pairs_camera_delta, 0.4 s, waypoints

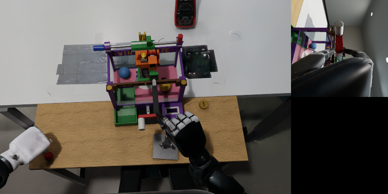R 30 48 690, -76 -59 29, -4 -40 -92, 17, tips -6 90 168, -6 134 176, -16 97 119, -34 98 119, -51 98 109. L -329 164 857, -19 19 96, 70 -66 27, 18, tips -14 97 169, -14 142 176, 1 103 122, 22 107 121, 38 110 118. Camera 872, -3 -40 -92

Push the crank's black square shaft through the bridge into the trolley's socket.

R: position x=+0 y=-10 z=+2 rotation rx=+0.1 ry=-0.2 rz=-0.3 grip=-17 thumb thumb_x=+0 thumb_y=+0 thumb_z=+0 middle middle_x=+0 middle_y=+0 middle_z=+0 ring ring_x=+0 ring_y=+0 ring_z=+0 | L: rotation rx=+0.1 ry=+0.6 rz=-0.3 grip=+5 thumb thumb_x=+0 thumb_y=+1 thumb_z=+0 index index_x=+0 index_y=-1 index_z=+0 middle middle_x=+0 middle_y=+0 middle_z=+0
